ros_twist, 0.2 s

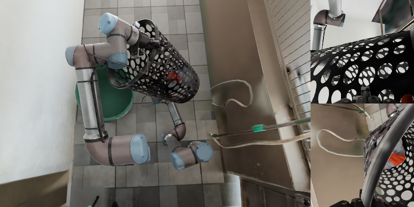R -524 4 958, -12 64 -76, -21 -76 -61, 8. L -525 8 422, 24 18 95, 6 98 -20, 0. Camera -41 -32 1731, -25 1 -97, 4 100 0

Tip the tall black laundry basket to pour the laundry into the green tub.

right_twist: {linear: {x: -0.035, y: -0.123, z: -0.025}, angular: {x: 0.20, y: -0.05, z: 0.10}}
right_gripper: {position: 0.000}
left_twist: {linear: {x: -0.013, y: -0.031, z: -0.021}, angular: {x: 0.04, y: -0.05, z: 0.00}}
left_gripper: {position: 0.000}
